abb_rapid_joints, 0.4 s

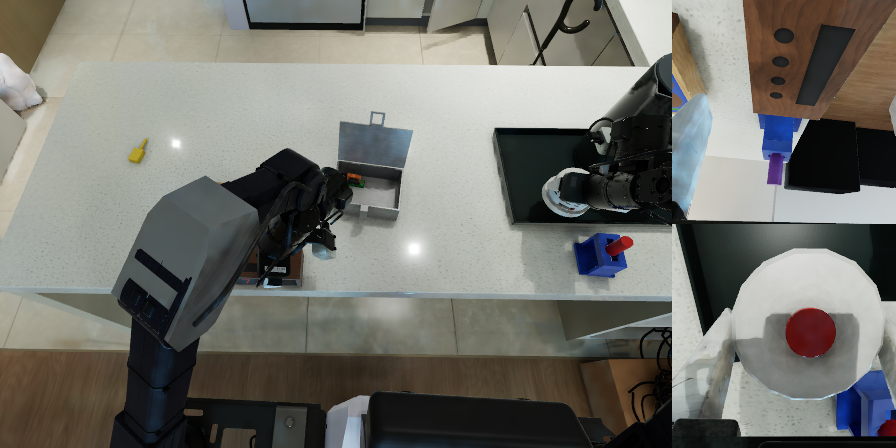R joints -2 115 -78 21 -4 5, 446 -348 96, 48 -7 -88, -13 -99 1, 74. L joints -32 123 -94 72 23 48, 297 203 82, 1 42 -91, -99 -12 -6, 94. Camera 72 74 691, 43 2 -90, 4 -100 0
T_ROB_R: MoveAbsJ [-2.3,114.8,-78.3,21.4,-3.8,5.1], vmax, fine, tool0;
T_ROB_R: g_MoveTo 73.6;
T_ROB_L: MoveAbsJ [-32.4,122.8,-94.5,71.9,22.8,47.5], vmax, fine, tool0;
T_ROB_L: g_MoveTo 93.7;

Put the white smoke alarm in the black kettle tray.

T_ROB_R: MoveAbsJ [-8.4,118.3,-80.1,18.6,-0.2,0.2], vmax, fine, tool0;
T_ROB_R: g_MoveTo 32.9;
T_ROB_L: MoveAbsJ [-35.7,128.9,-100.0,76.9,25.7,49.1], vmax, fine, tool0;
T_ROB_L: g_MoveTo 94.1;
